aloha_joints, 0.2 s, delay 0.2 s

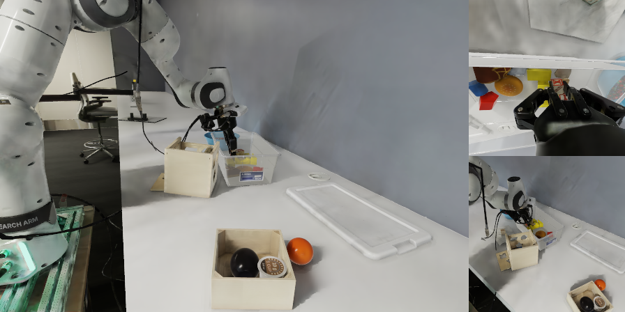R joints 24 25 -2 -110 -3 149 35, 639 255 42, 24 6 -97, 15 98 10, 30. Camera 225 -662 366, 40 86 -32, 91 -41 3
[0.414, 0.435, -0.031, -1.918, -0.054, 2.606, 0.609, 0.34]

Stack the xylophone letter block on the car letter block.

[0.413, 0.424, -0.033, -1.933, -0.054, 2.618, 0.608, 0.00]
